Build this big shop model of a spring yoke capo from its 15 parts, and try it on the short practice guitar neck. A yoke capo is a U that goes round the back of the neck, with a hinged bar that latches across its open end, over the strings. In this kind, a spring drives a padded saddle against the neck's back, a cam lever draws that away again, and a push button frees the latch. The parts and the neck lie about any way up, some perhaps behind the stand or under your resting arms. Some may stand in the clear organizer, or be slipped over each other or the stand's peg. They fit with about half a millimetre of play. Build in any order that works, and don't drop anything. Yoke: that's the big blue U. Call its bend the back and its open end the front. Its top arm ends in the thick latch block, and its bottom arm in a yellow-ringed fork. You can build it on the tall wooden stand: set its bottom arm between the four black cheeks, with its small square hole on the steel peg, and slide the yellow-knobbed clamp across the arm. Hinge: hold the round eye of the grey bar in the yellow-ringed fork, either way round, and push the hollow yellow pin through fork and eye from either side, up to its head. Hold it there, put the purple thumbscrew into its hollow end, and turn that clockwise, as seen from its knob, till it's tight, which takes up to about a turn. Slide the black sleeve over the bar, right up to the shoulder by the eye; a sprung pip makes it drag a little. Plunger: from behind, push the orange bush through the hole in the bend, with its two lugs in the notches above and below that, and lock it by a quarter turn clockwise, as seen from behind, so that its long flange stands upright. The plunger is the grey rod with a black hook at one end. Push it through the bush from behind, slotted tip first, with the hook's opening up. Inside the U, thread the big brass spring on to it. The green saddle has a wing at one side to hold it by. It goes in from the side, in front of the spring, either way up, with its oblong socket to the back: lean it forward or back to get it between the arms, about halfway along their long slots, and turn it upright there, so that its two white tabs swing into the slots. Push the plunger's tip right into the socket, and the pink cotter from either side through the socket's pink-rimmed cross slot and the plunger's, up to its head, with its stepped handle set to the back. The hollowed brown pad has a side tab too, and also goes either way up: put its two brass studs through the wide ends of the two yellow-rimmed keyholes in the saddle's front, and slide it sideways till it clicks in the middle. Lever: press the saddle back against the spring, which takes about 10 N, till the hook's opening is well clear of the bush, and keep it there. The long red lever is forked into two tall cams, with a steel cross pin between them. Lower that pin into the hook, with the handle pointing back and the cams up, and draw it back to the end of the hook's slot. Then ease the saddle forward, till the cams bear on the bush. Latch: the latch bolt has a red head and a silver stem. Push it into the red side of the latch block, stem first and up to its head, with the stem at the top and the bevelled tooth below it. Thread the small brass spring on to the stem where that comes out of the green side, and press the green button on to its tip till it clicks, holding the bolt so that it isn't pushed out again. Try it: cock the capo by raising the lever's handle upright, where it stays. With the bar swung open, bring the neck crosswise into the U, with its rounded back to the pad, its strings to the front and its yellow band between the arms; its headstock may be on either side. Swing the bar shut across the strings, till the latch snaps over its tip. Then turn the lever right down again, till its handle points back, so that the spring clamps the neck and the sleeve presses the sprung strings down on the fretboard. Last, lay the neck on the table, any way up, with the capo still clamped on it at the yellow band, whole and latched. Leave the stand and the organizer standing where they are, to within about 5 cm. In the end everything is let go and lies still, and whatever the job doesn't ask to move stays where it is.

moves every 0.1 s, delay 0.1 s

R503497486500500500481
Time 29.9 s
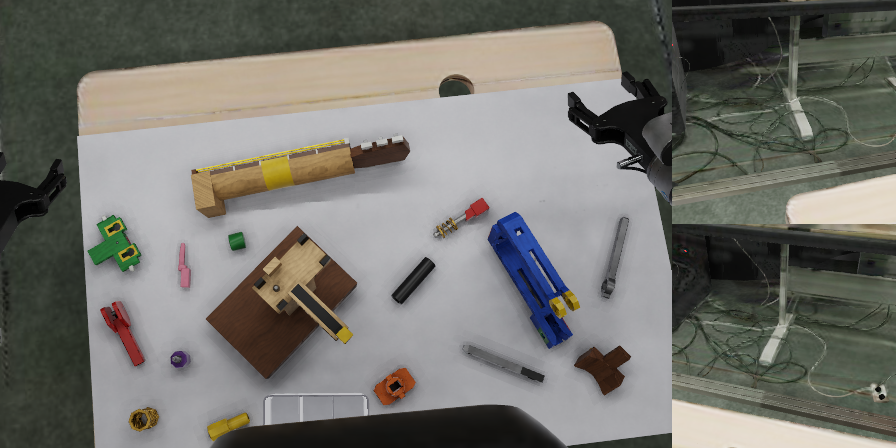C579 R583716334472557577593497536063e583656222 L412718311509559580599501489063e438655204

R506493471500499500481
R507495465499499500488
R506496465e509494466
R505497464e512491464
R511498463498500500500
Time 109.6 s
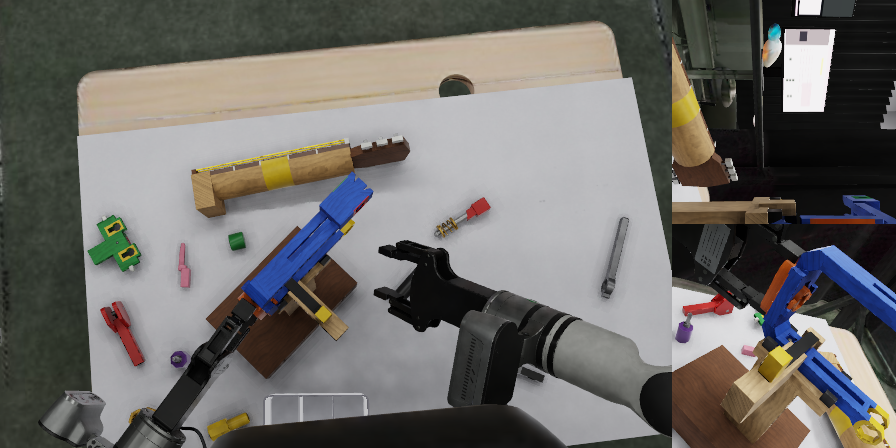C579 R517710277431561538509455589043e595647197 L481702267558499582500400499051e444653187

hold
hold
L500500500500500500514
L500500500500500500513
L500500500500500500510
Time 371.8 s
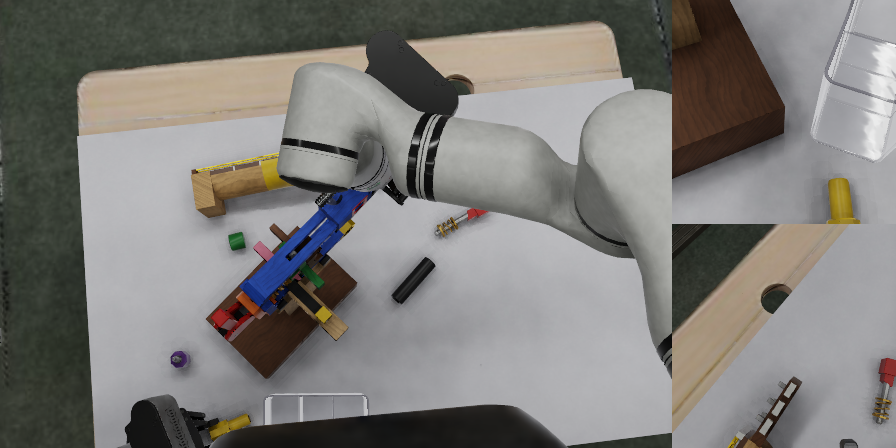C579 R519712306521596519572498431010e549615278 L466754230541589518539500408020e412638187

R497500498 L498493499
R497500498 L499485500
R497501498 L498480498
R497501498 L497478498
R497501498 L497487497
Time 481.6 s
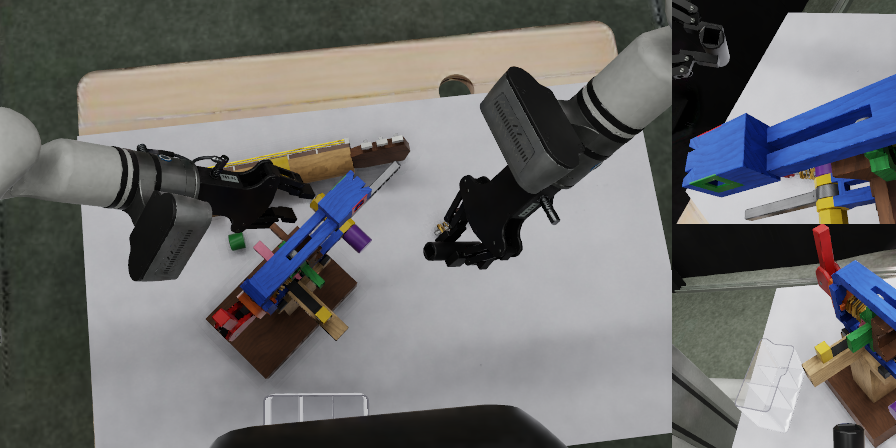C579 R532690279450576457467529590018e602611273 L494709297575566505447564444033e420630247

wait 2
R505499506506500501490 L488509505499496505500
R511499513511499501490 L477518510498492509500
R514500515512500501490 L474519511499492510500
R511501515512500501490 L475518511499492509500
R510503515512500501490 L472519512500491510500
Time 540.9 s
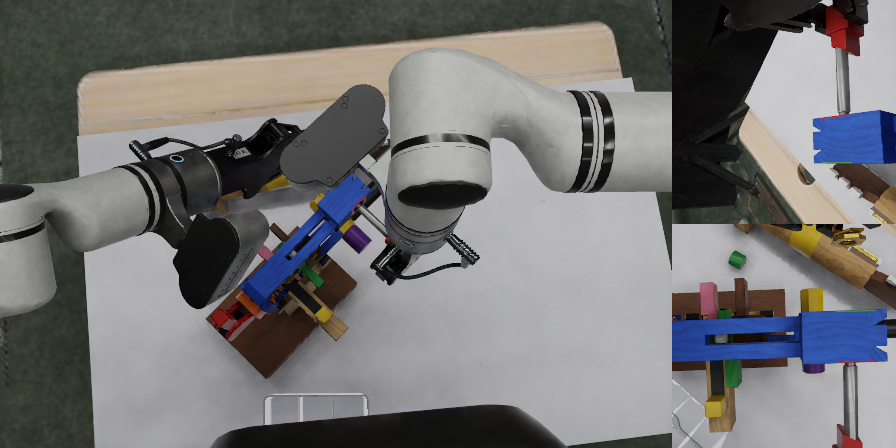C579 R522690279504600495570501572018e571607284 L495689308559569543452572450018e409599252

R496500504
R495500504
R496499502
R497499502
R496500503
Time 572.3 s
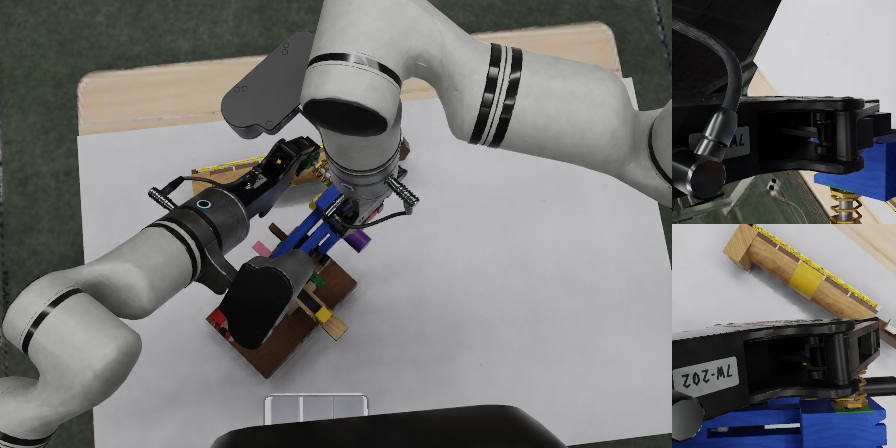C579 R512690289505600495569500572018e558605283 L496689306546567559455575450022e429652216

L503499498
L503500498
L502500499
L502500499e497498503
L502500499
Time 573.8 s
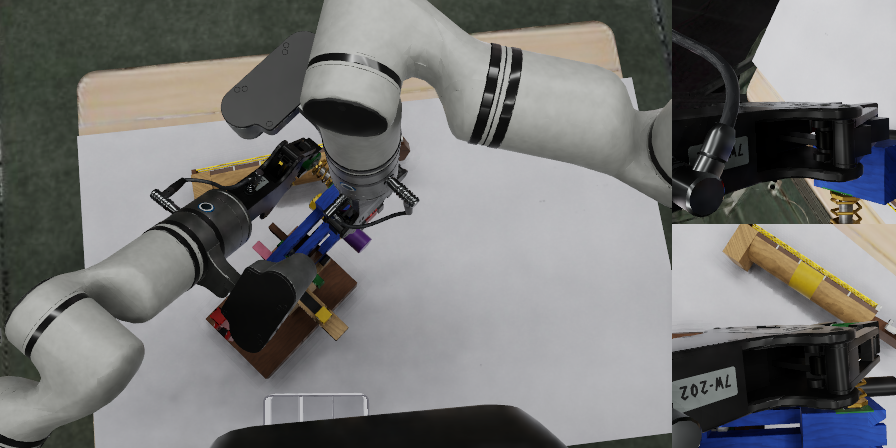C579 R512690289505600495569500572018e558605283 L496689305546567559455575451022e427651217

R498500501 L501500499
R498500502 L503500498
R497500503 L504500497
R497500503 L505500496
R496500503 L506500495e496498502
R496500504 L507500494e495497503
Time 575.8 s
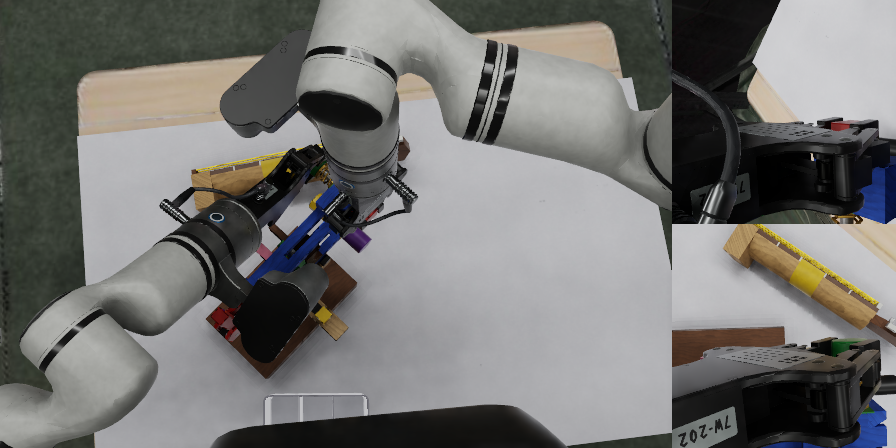C579 R512690289506600494569500572018e557605283 L498688303545566560455575451021e426650218

R494500506 L507500494
R494500506 L508500493
R493500506 L508500493
R493500506 L508500494e498499502
R494500506 L508500494e498499502
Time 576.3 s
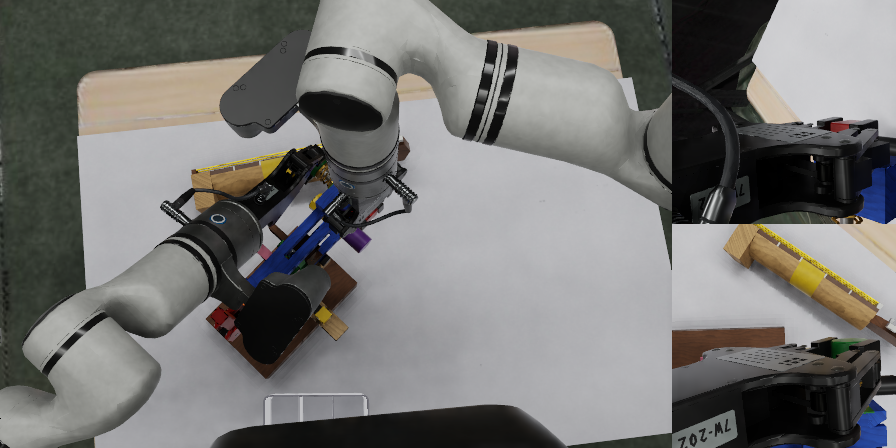C579 R512690289506600494569500572018e557605283 L498688303544566560454575451021e427650217

R494500506 L508500493
R493500506 L508500493
R493500506 L508500494
R494500506 L508500494
R494500506 L508500493
R495500505 L507500495
R496500504 L505500496
R496499503 L504500497
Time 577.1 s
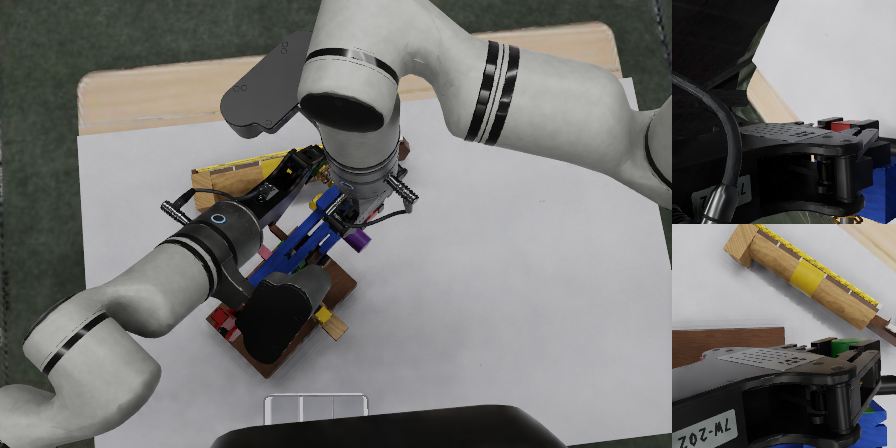C579 R512690289506600494569500572018e557605283 L498688303544566560454575451021e426650218

R497499502 L502500498
R498499501 L501500499
R500499501 L500500500
R499499501
hold
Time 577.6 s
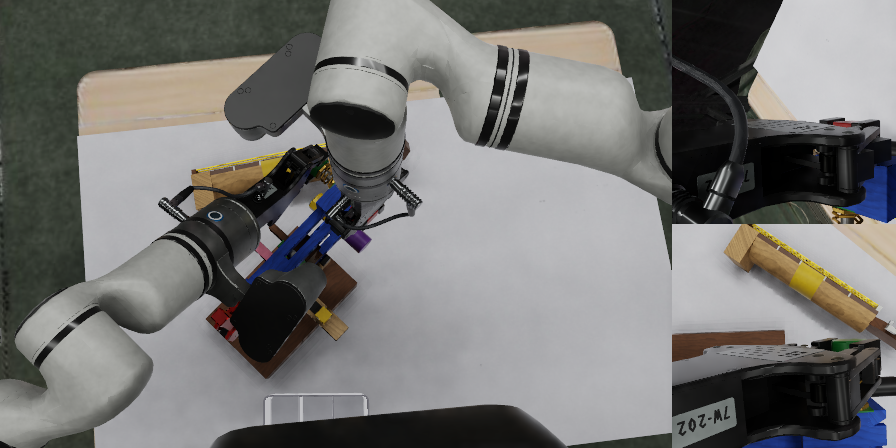C579 R512690289504600495569500572018e559605283 L498688303546566559455575451021e425649219

hold
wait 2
L500501500500500500514
L500501500500500500514
L500500500500500500511
L498499502
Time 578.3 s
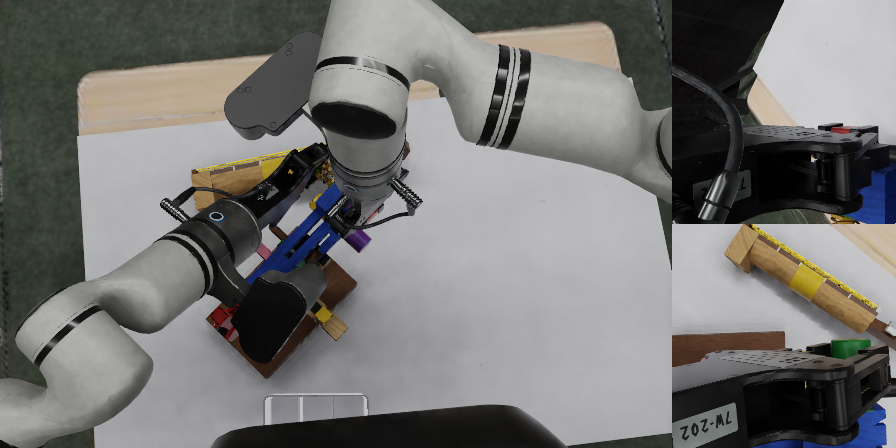C579 R512690289504600495569501572018e559605283 L499688303547567558455575451032e424649219

L498499502
L498499502
L498499502
L492492495
L487484488
L482486488499496499500
L480490490497494498500
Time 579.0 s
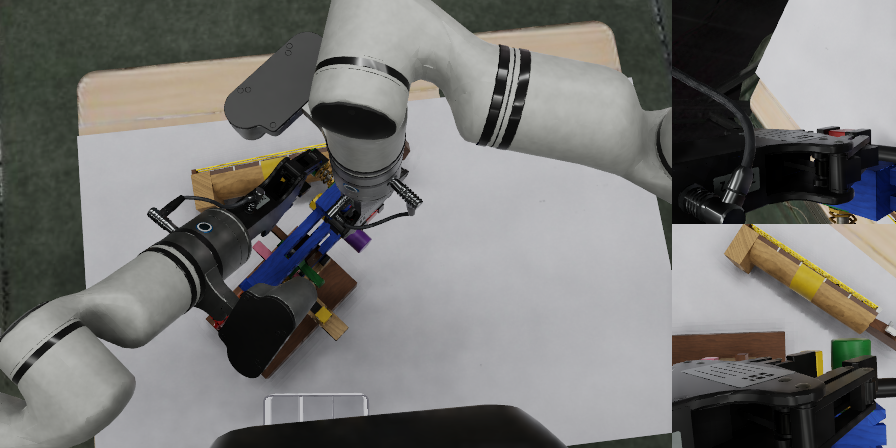C579 R512690289504600495569501572018e559605283 L497684299547566558456575451033e422648217

L477495494495491495500
L476499497493488492500
L477503497492486491500
L480504498492486491500
L481506498491485492500
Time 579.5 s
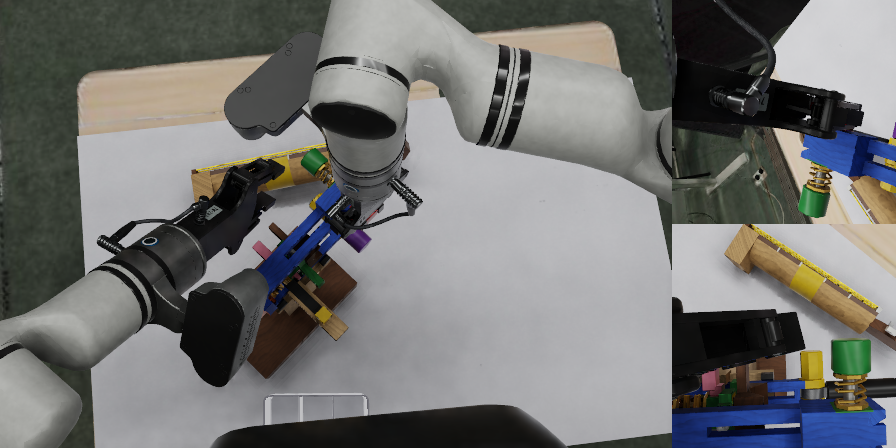C579 R512690289504600495569501572018e559605283 L487683296545567559476572435033e420647209

L482506498491485492500
L484506498492486493500
L484507498491485494500
L485507499490485495500
L485507499490485496500
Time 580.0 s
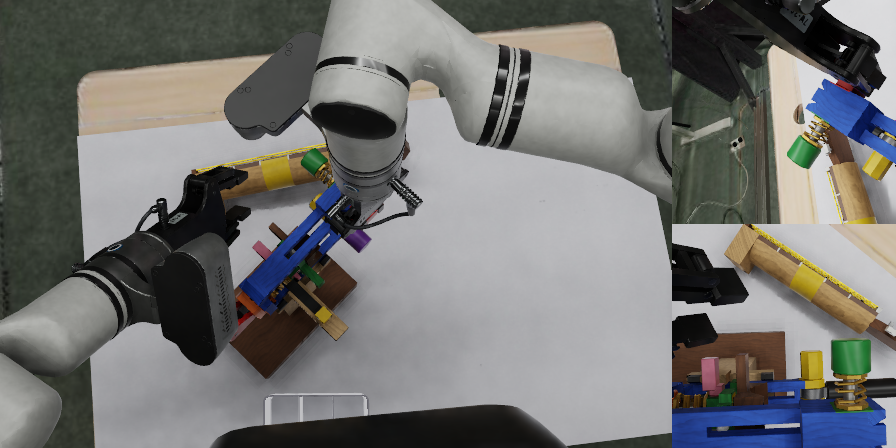C579 R512690289504600495569501572018e559605283 L479687294539572557505561421033e423649206

L487506500491485497500
L488506500491485498500
L489506500491485500500
L489506500492484501500
L490506500494483501500e505501514
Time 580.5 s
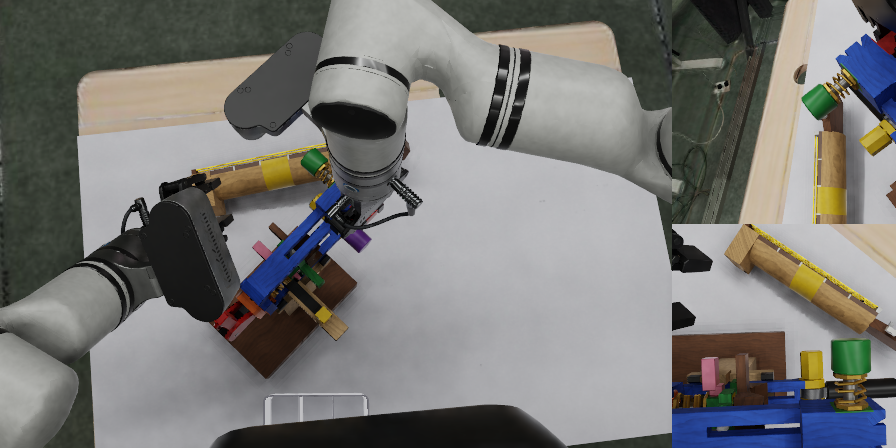C579 R512690289504600495569501572018e559605283 L473691293526581552531544416033e429652211

L491507500495483501500e501499512
L488507500498483501500
L489508500499482499500
L490510498499482496500e503502492
L489511499500482495500e497500491
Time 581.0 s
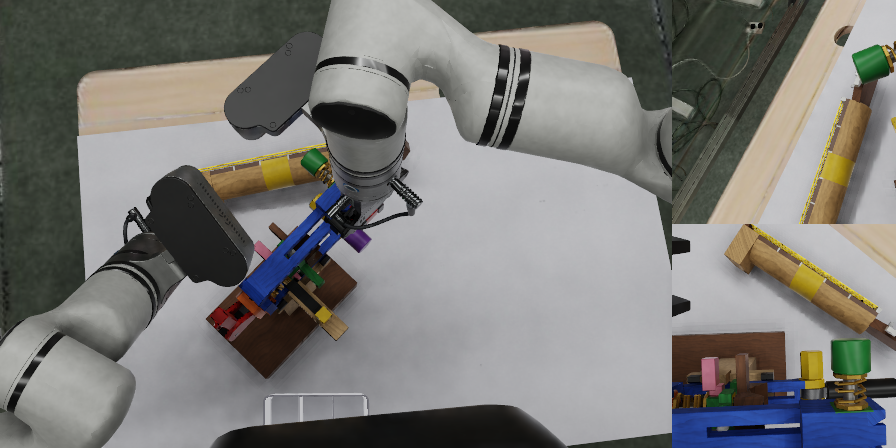C579 R512690290504600495569501572018e559605283 L469695292512584553558537428033e434654213

L487511499499483496500
L489512499497483495500
L492512499495483494500e502500504
L491512499494483494500e497498509
L491511500495485495500
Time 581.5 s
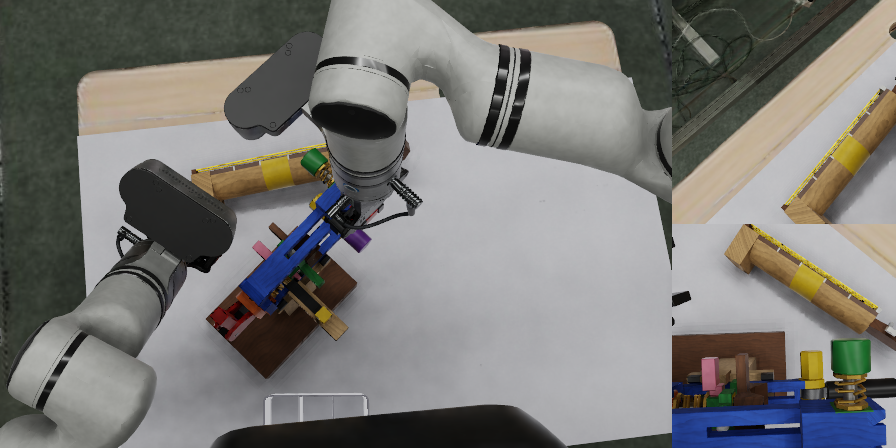C579 R512690290504600495569501572018e559605283 L465701291505587550582525448033e435654211

L492512499495484495500
L494513499494483494500e501499510
L495513499494483494500e496497512
L493513500494485495500
L494514500494484494500
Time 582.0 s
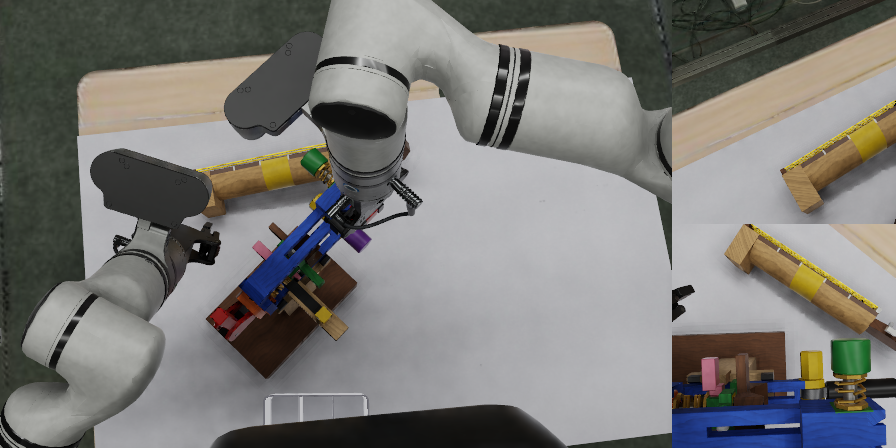C579 R512690290504600495569501572018e559605283 L462709290501592540596511472033e436654216

L497514500494483494500
L499514499494484494500e496497511
L499514500495485494500e490495511
L496513502496488496500
L498510501497490497500
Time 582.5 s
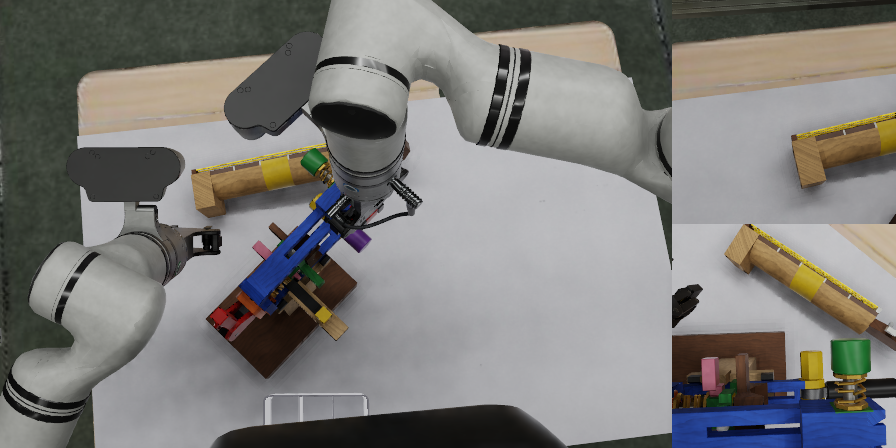C579 R512690290504600495569501572018e559605283 L462717289502595530600498500033e437654220

L501507501498492497500
L500506502498493498500e488495509
L500506502498494499500e483493511
L497505502499496500500
L498505502499496499500
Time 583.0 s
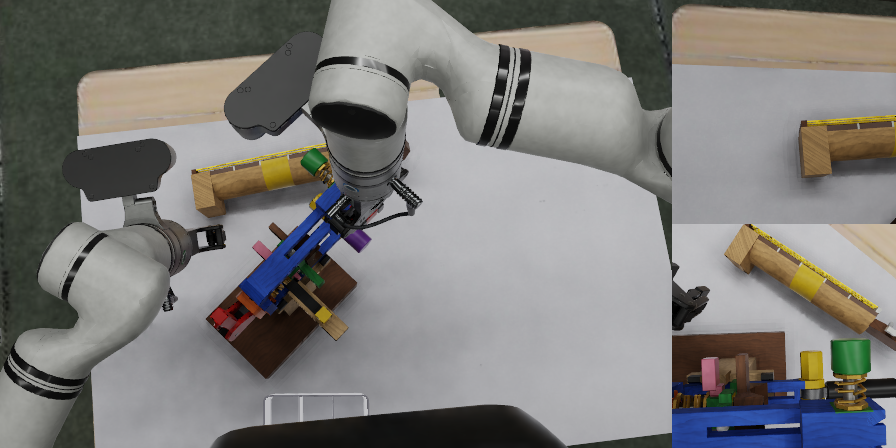C579 R512690290504600495569501572018e559605283 L463721289503597525599493514033e435652223

L499505501499495498500e491495506
L500503502499496499500e487493508
L496501502
L497499503
L498500502
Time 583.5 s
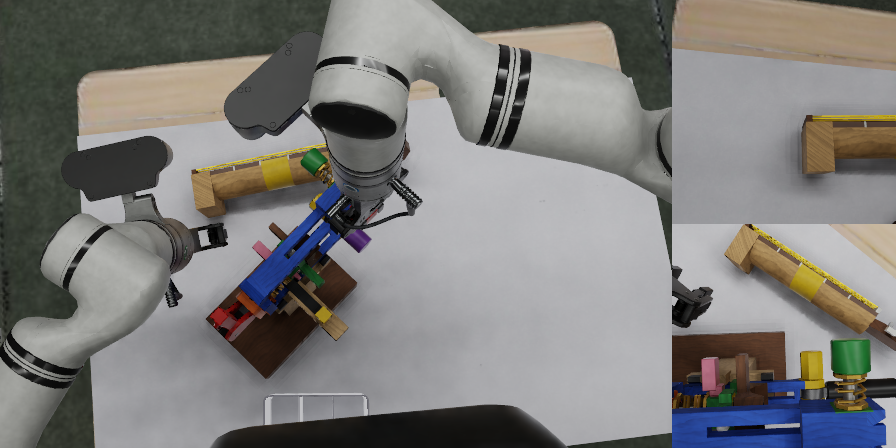C579 R512690290504600495569501572018e559605283 L463723289504597523598492519033e432651225

L498500502
L498499501
L498499501
L497500501
L497500501
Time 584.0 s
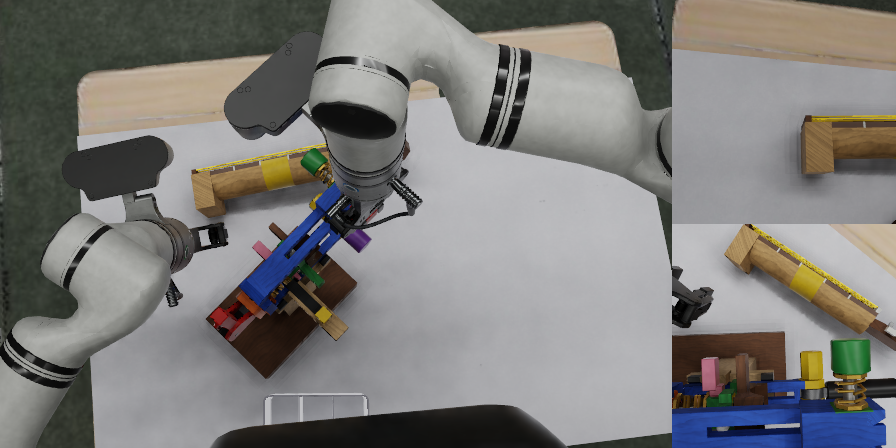C579 R512690290504600495569501572018e559605283 L463723289504597523598492519033e432651225

L497500501
L497500501
L497500501
L497500501
L498500501
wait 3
R500500500500501500514 L500500500500500500510
R500500500500501500514 L500500500500500500510
R501501499500500499511 L500500500500500500506
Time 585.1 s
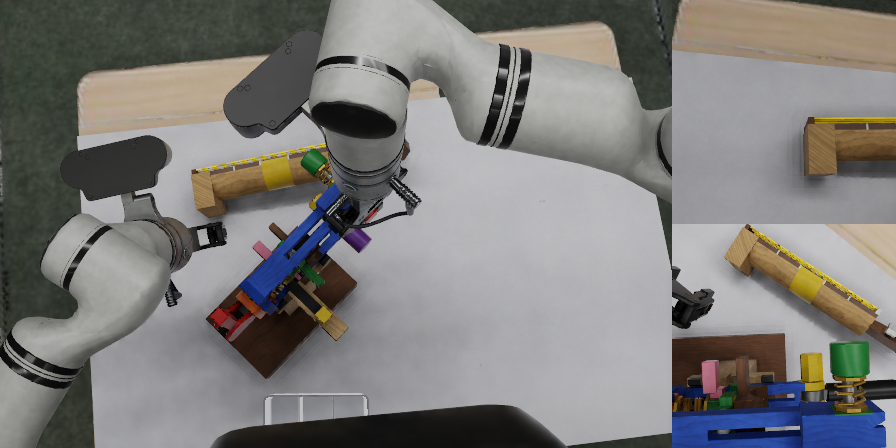C579 R511690290503600496570501572023e559605283 L463723289503597523598492519040e432651225

R502502498
R502502499
R503502499
R503501499
R502495499 L499513508
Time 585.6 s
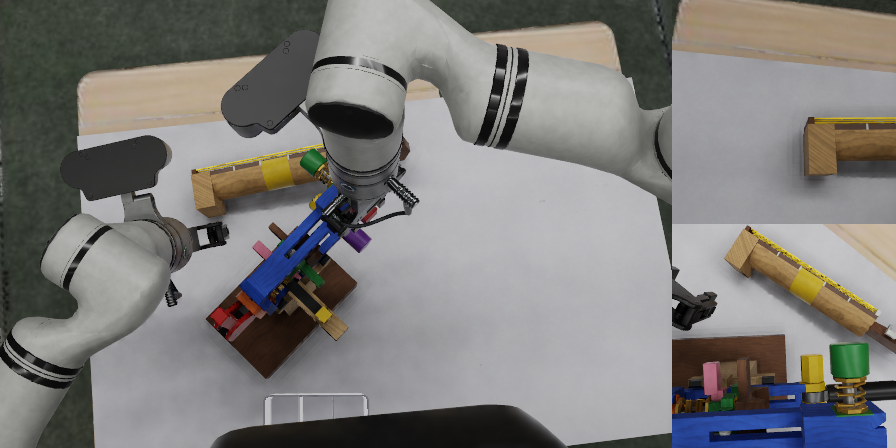C579 R511690290504600496570500572030e559604283 L463723289503597523598492519043e432651226

R502489499 L499526515501500500500
R502485500 L501529518
R504490500 L503518512e494493512
R508491501500499499500 L502518513e494492515
R514489500500498498500 L499525518
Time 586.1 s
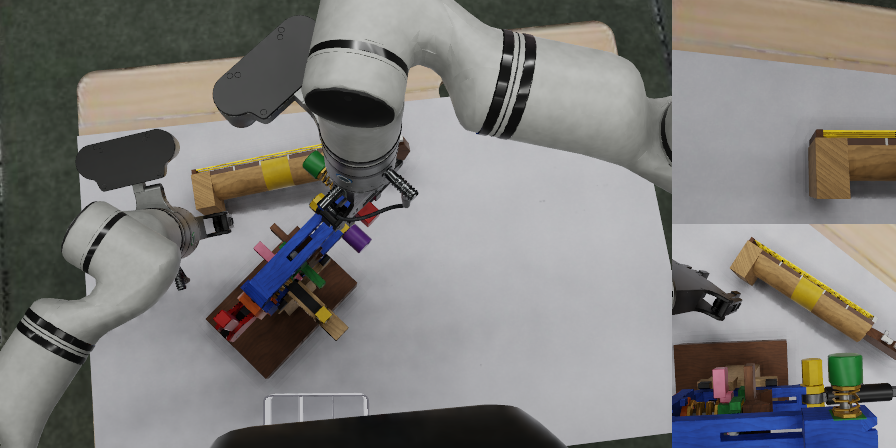C579 R510684291502600497569501572030e559602284 L462734295503597524598492520043e433650229

R515489500500498498500 L500525516501500500500
R526492503502495498500 L506519512
R537493505504492499500 L504518509e504496511
R535495506503495498500 L504513506e501495511
R535497506503495498500 L502509506
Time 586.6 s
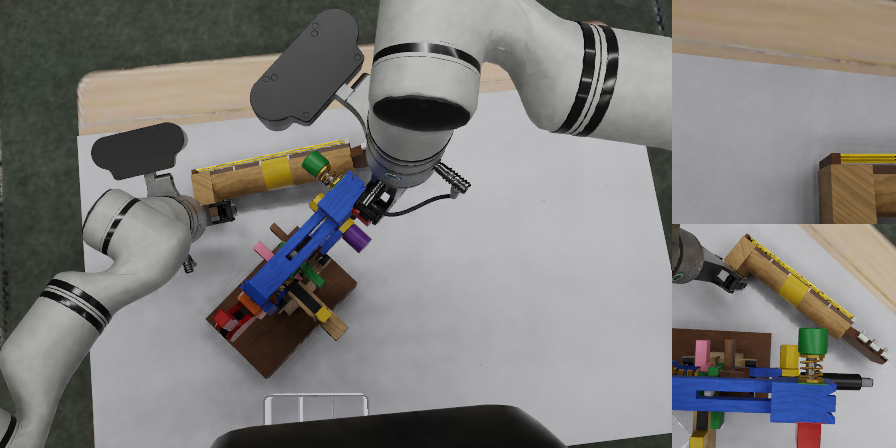C579 R518679293501600502562498578030e569599285 L462746301503597525598492520043e436648235

R538496506504492499500 L501510505
R539497507504494498500e535504495 L503510503
R538497507505494498500e535504493 L505505503
R539498505504493498500 L503500502
R538497506504494499500 L503499501e494496504
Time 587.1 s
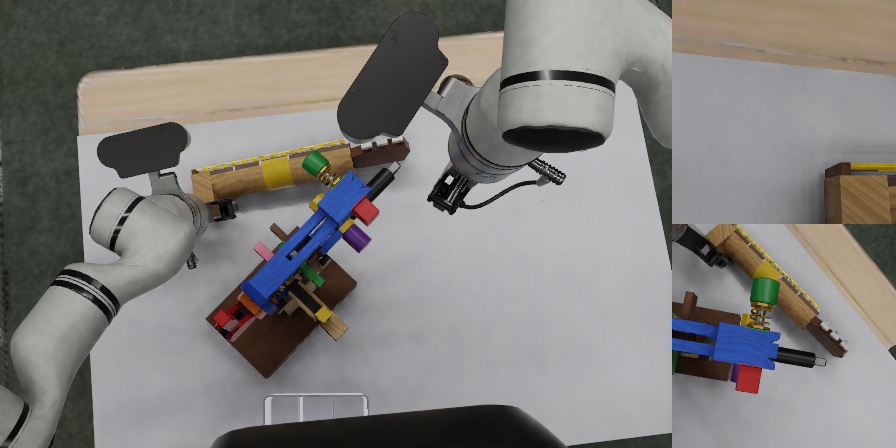C579 R534676296499599511551491586030e585598283 L461750303503597525598492520043e438647238

R525499504502497499500 L502499500e493495505
R522500502501498498500 L500499502
R521500501501497498500 L501499502
R522500501501497498500
R518500500501498499500
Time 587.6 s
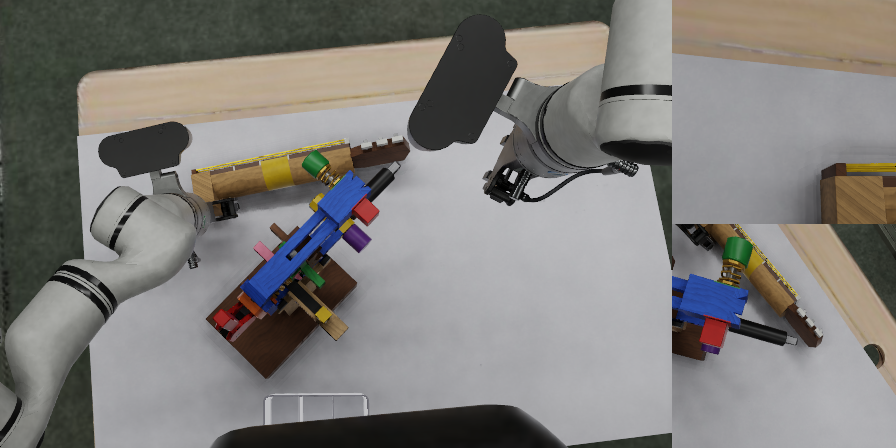C579 R544674299498599517544486589030e596597279 L462750303503597525598492520043e437646239

R516501500501499498500
R514502499500499498500 Le495496504
R512502498500499498500 Le494495504
R513502498500499498500 L498499502
R512502499
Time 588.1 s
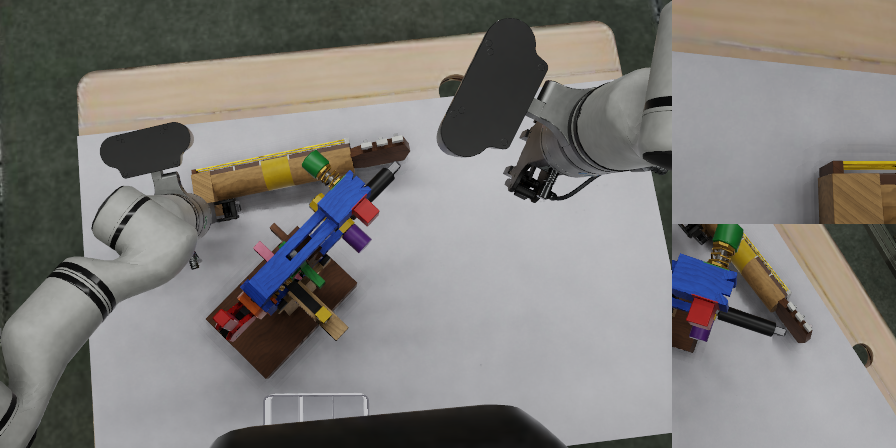C579 R548673300497598519541484590030e602596276 L462750303503597525598492519043e436645241

R512502499499499499500
R510502498
R509503496
R506503496
R505503496
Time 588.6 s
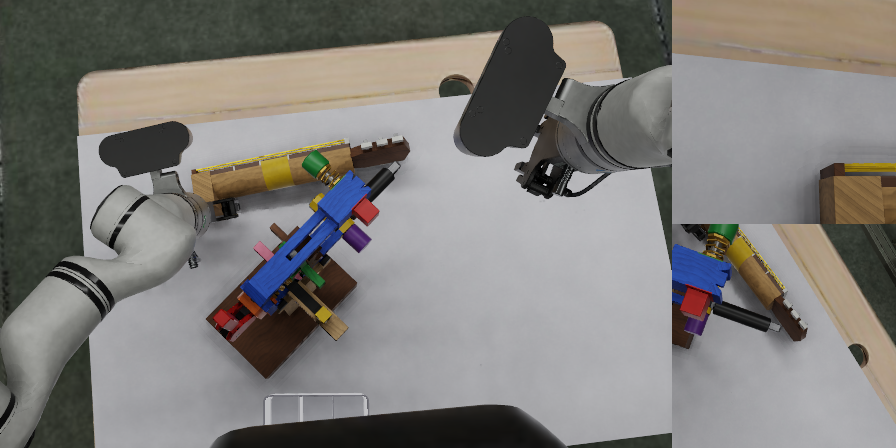C579 R550673301496598520540483590030e604596274 L462750303503597525598492519043e436645241

R505503496
R505503496
R506503496
R506503496
R505502496
R505502497
R504502497
R504502497
R505502497
R505502497
R504502497
R504502498
R504502498
R505502497
R504502497
R504502497
R504502497
R505502497
R505502497
R503502498
R503502498
R503502498
R503501498 L500500500500500500460
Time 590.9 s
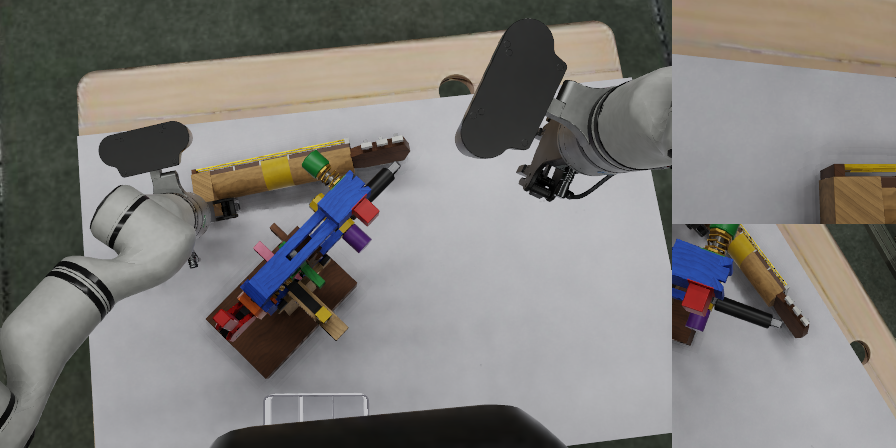C579 R551673301496598519540484590030e604596274 L462750303503597525598492519043e436645241

R503501498 L500500500500500500460
R503502498 L500500500500500500472
R503502498 L500500499500500500475
R503501499 L500500500500500500475
R503501499 L500500500500500500475
R503501499 L500492499
R503501498 L500484499
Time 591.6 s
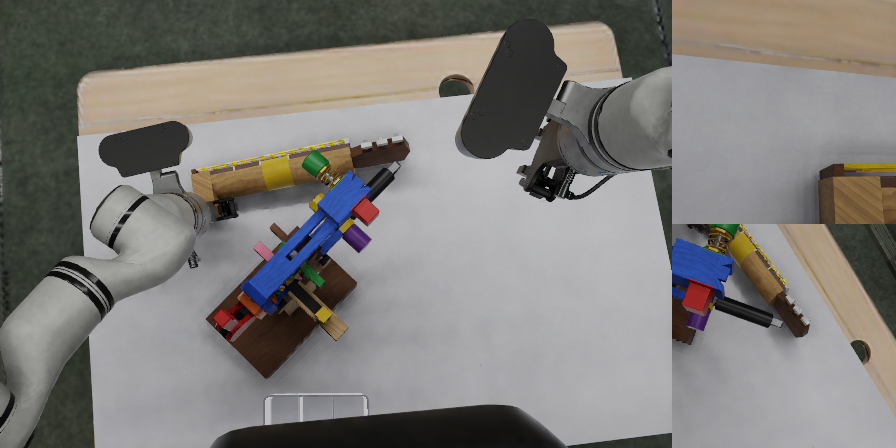C579 R551673300497598519540484590030e604596274 L462749303504597525598492519026e435644241

R503501498 L499478500
R502501499 L499473501
R502501499 L499483502
R502501499 L499495501
R502501499
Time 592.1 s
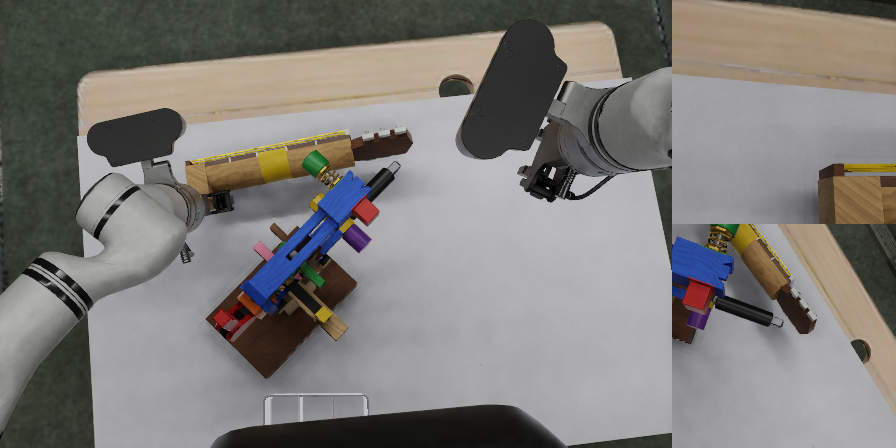C579 R551673300497598519539484590030e604596274 L462740303503597525598492519026e430642241

R502501499
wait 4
L504482514501505500490
L507464528501509500490
L511454538502512501490
L512455534501514501490
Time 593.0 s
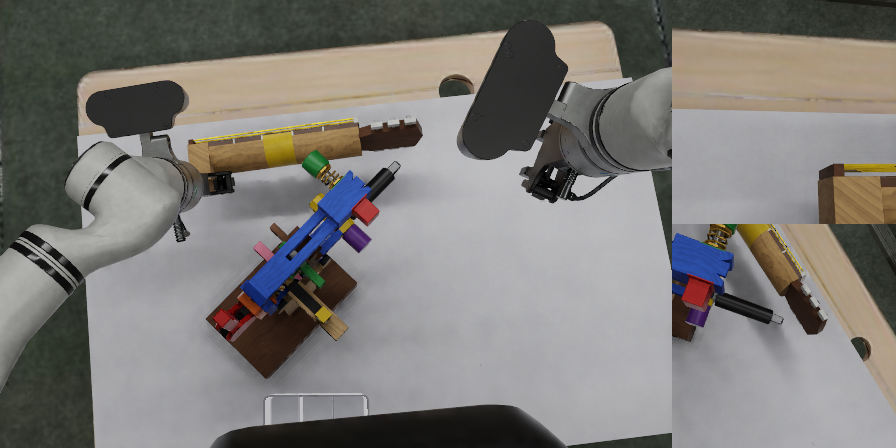C579 R551673300497598519540484590030e604596274 L464731309505597525599492510026e430638246

L515456530501516501490
L516457528501516502490
L518461523501517502490
L519464519501518501490
L519471512501518501490
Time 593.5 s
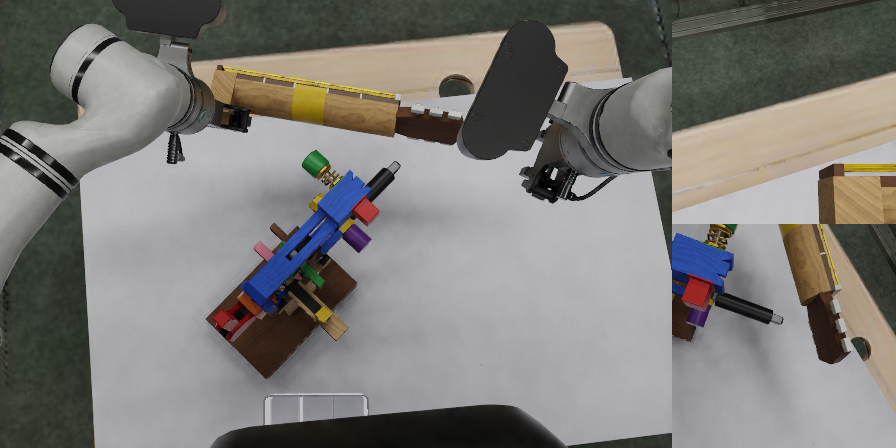C579 R551673300497598519540484590030e604596274 L472710323510597524598495479026e434625259

L520475508501518501490
L521483501501518501490
L522487497501517501490
L522495487500517502490
L523501482500517502490
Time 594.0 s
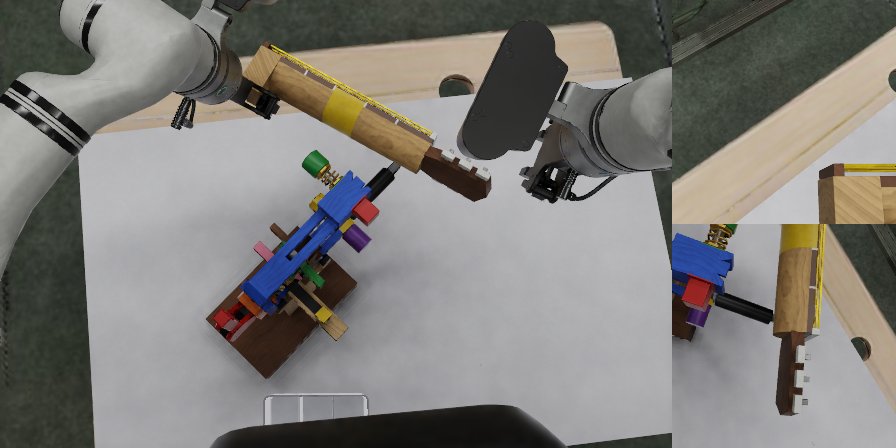C579 R551673300497598519540484590030e604596274 L482700324515596521585498448026e438619263

L515504486500511501490e504508497
L507506487500506500490e499511495
L503508485500505501490
L503508483499505501490
L503506488500504500490
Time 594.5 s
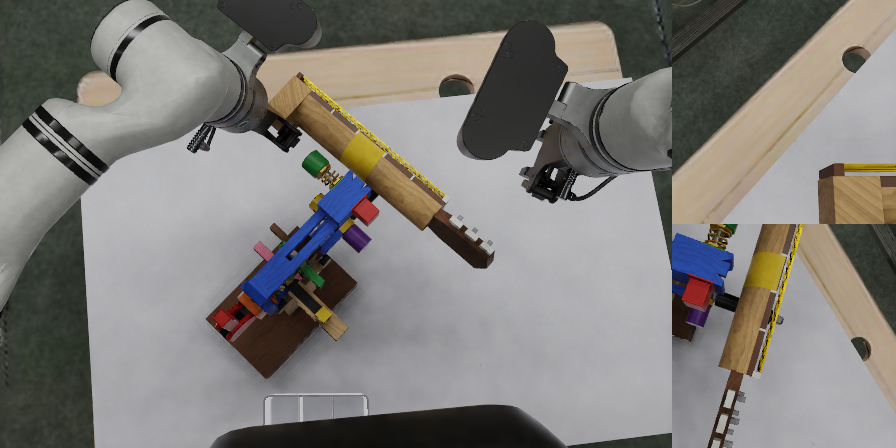C579 R551673300497598519540484590030e604596274 L488702317517597519575500434026e437622262

L499505491
L496504492
L495502494
L495502495
L495502495
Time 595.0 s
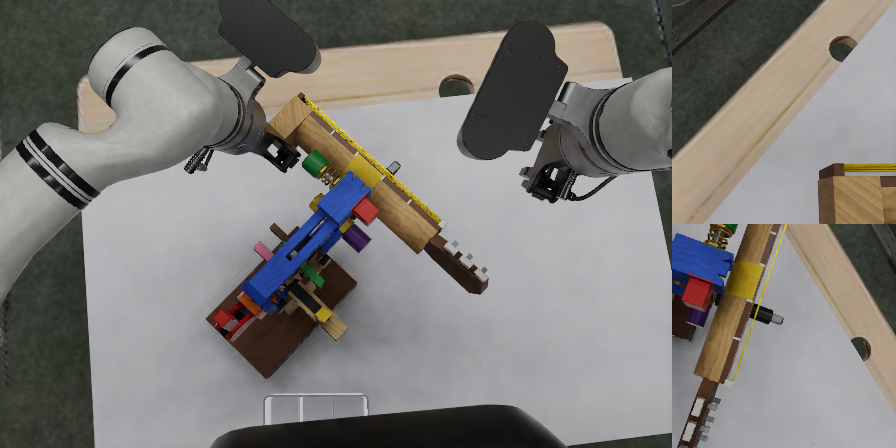C579 R551673300497598519540484590030e604596274 L487704313518596519573499432026e434624260

L495503494
L496503495
L497502497
L498501499
hold
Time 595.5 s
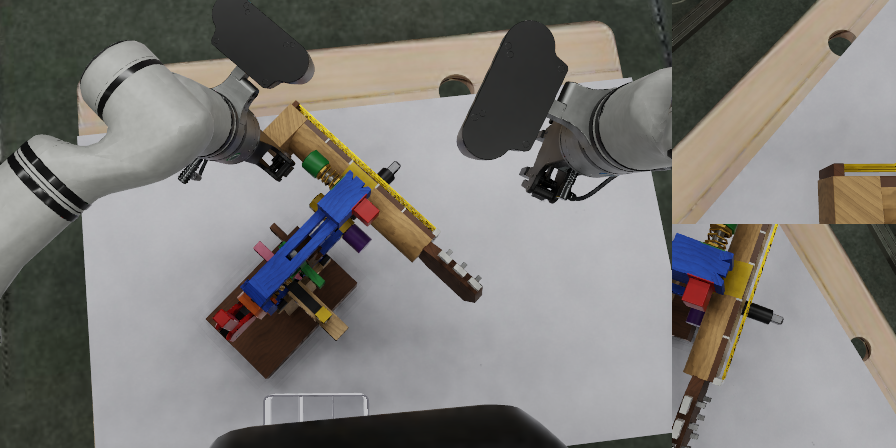C579 R551673300497598519540484590030e604596274 L486704311518597519573499432026e432625258

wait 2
L496501495499500501490
L493501490498501501490
L490501487
L489501485
L488501484
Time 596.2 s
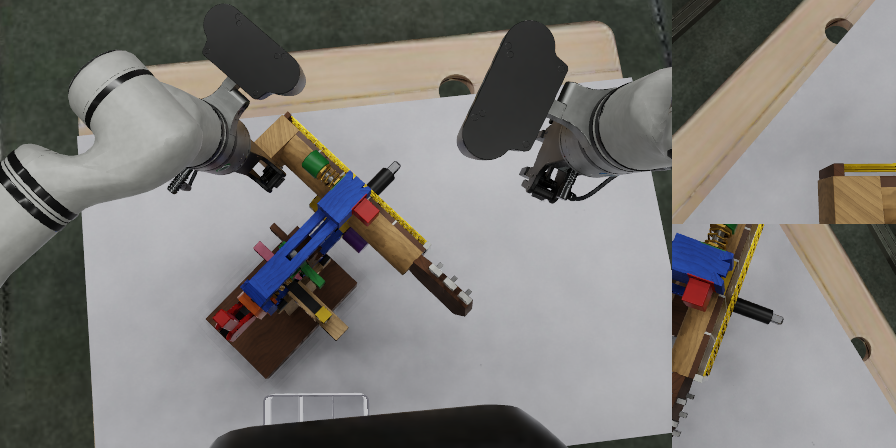C579 R551673300497598519540484590030e604596274 L483704307518597517573499431026e430625257

L489501486
L492501492
L494501493
L495500493
L494501493
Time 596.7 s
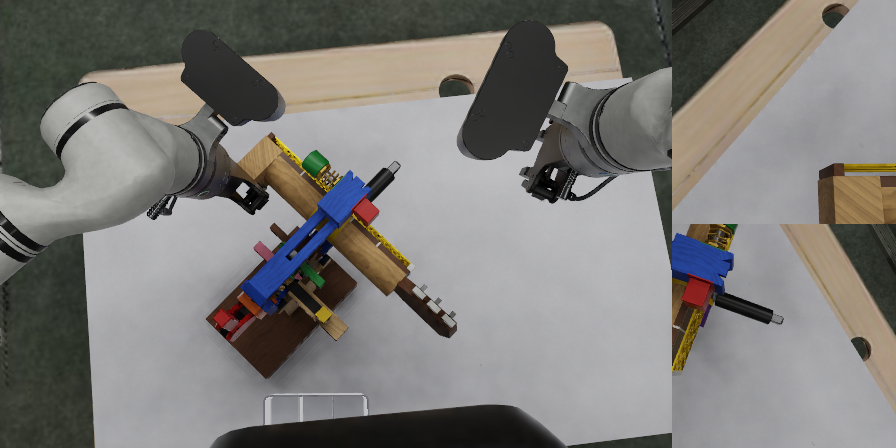C579 R551673300497598519540484590030e604596274 L479705301518597517573499431026e424627253

L495500494
L496500495
L497500496
L496501495
L496501495
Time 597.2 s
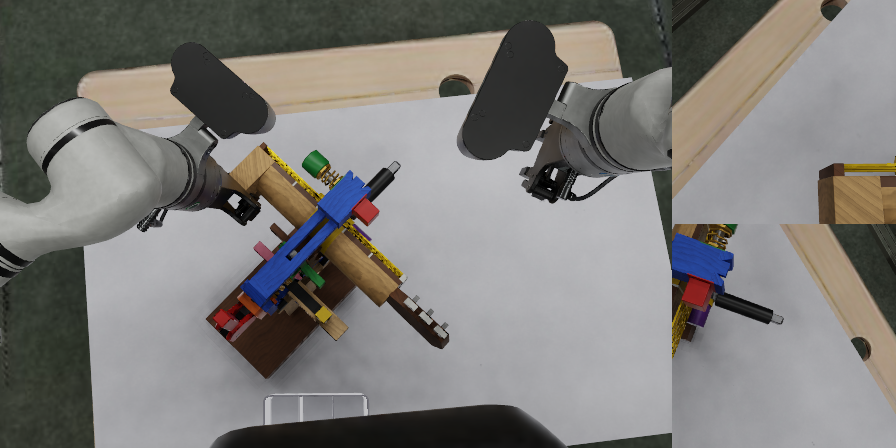C579 R551673300497598519540484590030e604596274 L477705299518597517573499431026e422627251

L497501497
hold
hold
hold
hold
R492512500503500507470
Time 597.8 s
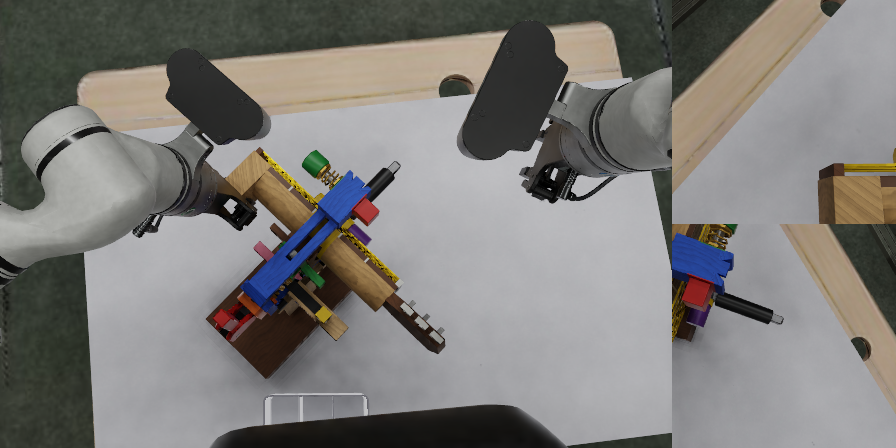C579 R551673300497598519540484590030e605597273 L476705298517597517573499431026e421627250

R484524499506501514470
R481529498506502517483
R481528499506502517500
R481528498506502517500
R481528498506502517500
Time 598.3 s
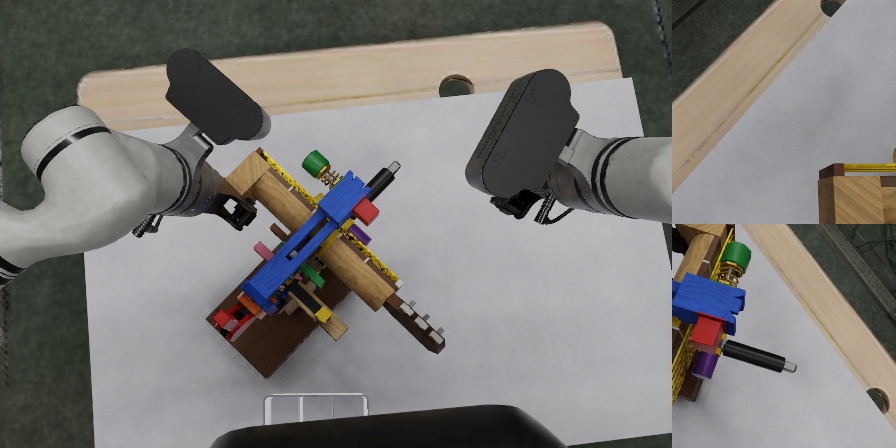C579 R543685300474592529545485588000e615610262 L476705298517597517573499431026e421627250

R480528498506502517500
R480527498506502517500
R481527498506503517500
R481527498506503518500
R480527498505502518500
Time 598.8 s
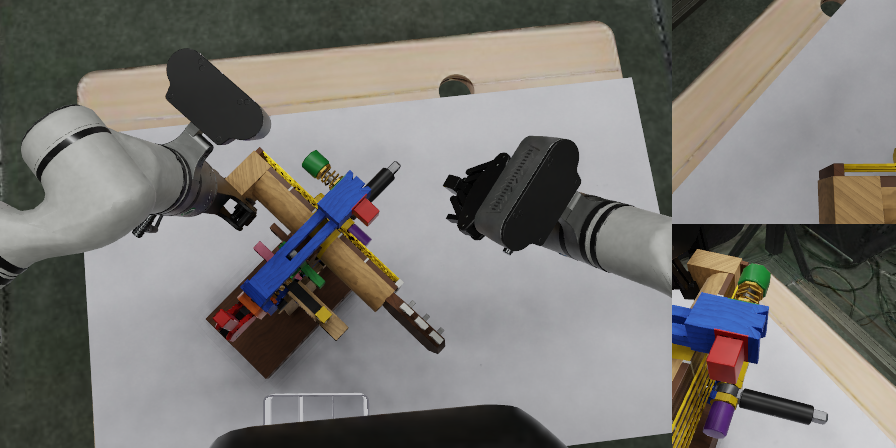C579 R533700300449576540551489585000e620627240 L476705298517597517573499431026e421627250

R480526499505502517500
R487512500504502511500
R489510500503502510500
R486513502505501511500
R488515500504501510500
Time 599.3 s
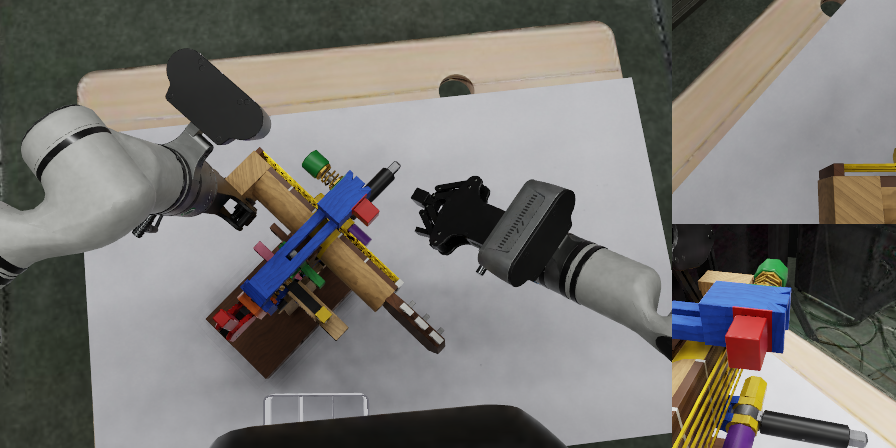C579 R526711299434559547555495583000e617634232 L476705298517597517573499431026e421627250

R490503502503501507500
R493503502502501505500
R493506502502500506500
R493507500502500506500
R492502502503500505500e491508501
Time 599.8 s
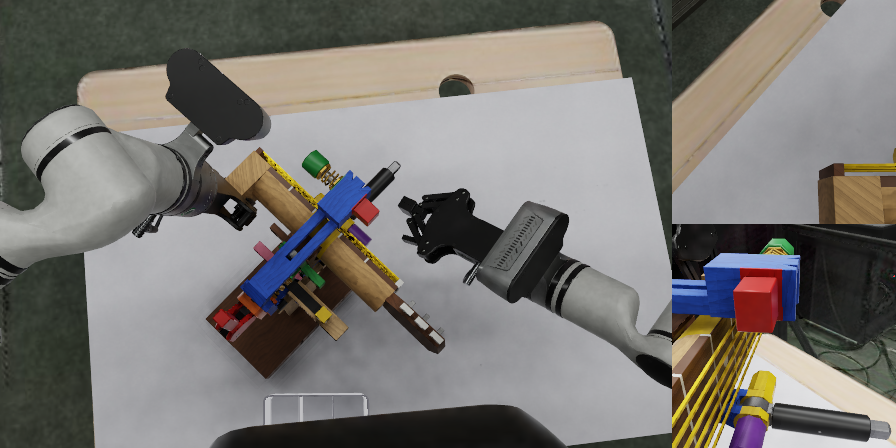C579 R523717299429549550557499582000e613637236 L476705298517597517573499431026e421627250

R493502500502500504500
R495503500502500503500
R495504500501500503500
R494503500501500504500
R495501500502500503500
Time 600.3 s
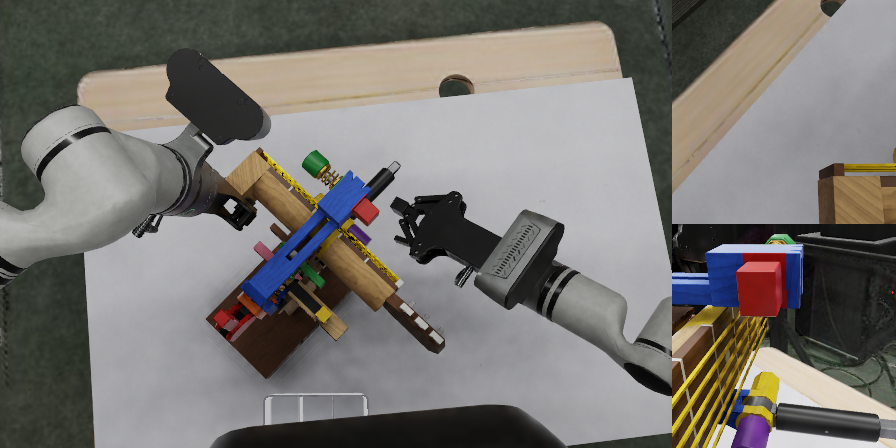C579 R520719299426543552558500582000e609641236 L476705298517597517573499431026e421627250

R496499500
R498498500
hold
hold
R493503505
R486507510
